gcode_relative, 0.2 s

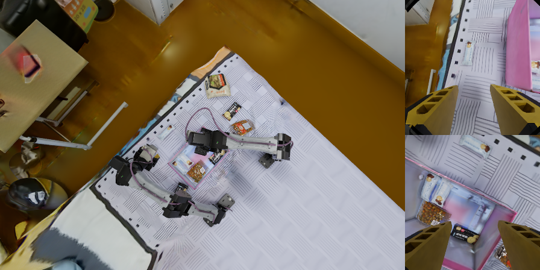R 343 38 149, 27 17 -95, 50 -87 -1, 77. L 484 262 135, 20 -56 -80, -98 -20 -10, 54. Camera 281 84 1085, 9 -8 -99, -70 -71 0

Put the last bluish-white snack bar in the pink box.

T1 G91 G1 X1.1 Y-25.1 Z-1.2 A-1.2 B1.5 C5.0 S78.4
T2 G91 G1 X7.8 Y-15.1 Z-5.3 A-0.1 B0.1 C-0.9 S54.4
